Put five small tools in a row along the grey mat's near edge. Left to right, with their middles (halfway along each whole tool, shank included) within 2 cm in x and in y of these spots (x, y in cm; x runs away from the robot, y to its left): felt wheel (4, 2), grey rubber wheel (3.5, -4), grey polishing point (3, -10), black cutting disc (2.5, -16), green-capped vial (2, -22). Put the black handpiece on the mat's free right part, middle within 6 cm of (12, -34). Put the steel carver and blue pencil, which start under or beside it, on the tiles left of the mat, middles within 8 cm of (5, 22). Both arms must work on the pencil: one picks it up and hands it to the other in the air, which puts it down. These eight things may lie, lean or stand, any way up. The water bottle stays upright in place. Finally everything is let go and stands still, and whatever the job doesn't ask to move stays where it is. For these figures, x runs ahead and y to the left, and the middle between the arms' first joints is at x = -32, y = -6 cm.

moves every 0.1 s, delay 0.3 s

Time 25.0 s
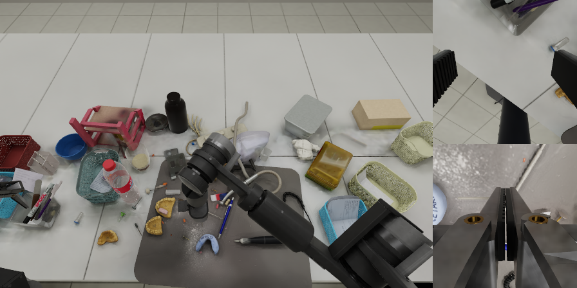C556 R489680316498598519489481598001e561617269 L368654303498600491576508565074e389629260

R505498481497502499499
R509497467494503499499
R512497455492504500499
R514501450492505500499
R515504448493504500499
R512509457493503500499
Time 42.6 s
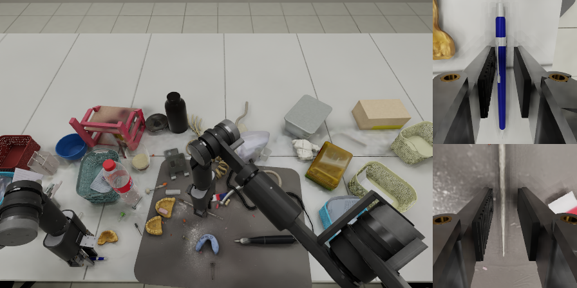C556 R492692320501600500542499591021e554613271 L410691284499599483500483401016e348634253

hold
hold
hold
R500496500
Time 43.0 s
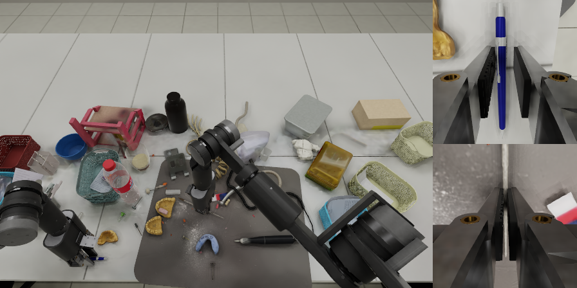C556 R492692321501600501541499591003e554613271 L410691284499599483500483401016e348634253

R500492500
R500483501
R500475501
R499475502
R499479502
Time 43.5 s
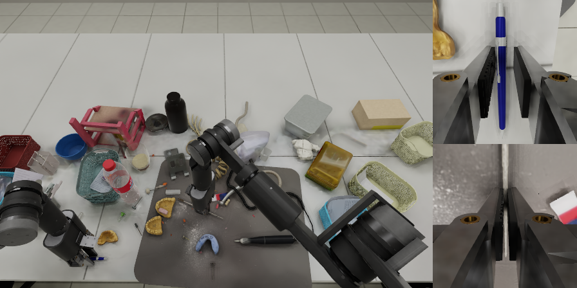C556 R491690320501600500541499591003e554612271 L410691284499599483500483401016e348634253

R500489501
R500496501
hold
hold
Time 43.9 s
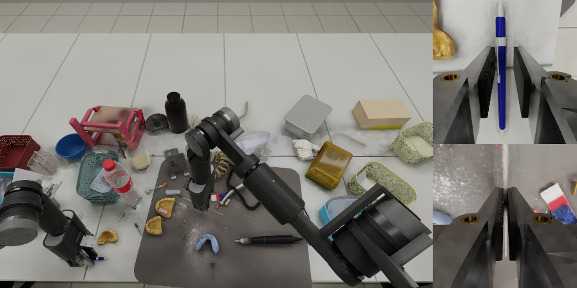C556 R491682320501600500541499591003e555609273 L410691284499599483500483401016e348634253

hold
R496496496498506501497 L500487502
R493492491495512503497 L500474505
R487486484492521507497 L510470510499493499500
R483482478490528509497 L519471513498485498500
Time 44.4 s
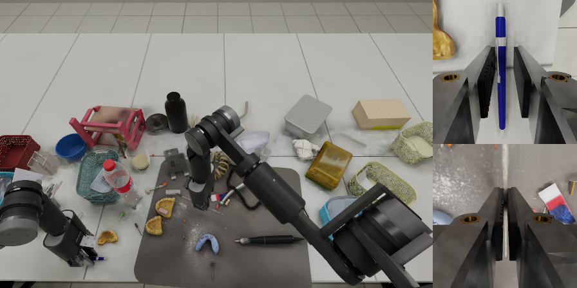C556 R491681320501600501541499591003e555609273 L410691284499599483500483401016e348634253

R481481475489531510497 L536472518495474497508
R481481475489533511497 L549474521493464496508
R481483476492532513497 L556474523493464496511e551497511
R481485475495532515497 L560473524492465496507e553493511
